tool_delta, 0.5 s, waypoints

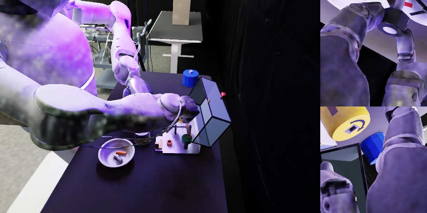R 88 547 646, -8 85 52, -99 0 -16, 80, tips -60 -47 196, -59 -145 201, -27 -77 97, -7 -80 92, 12 -87 82. L -113 543 603, -20 87 -45, 92 0 -40, 20, tips -46 77 188, -44 112 194, -27 81 97, -7 82 90, 12 88 79. Camera 653, 0 63 78, 100 0 0

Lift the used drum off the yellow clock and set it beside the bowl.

R500500500500500500502t500499500i500500500 L495540504500501499485t500500500i500500500
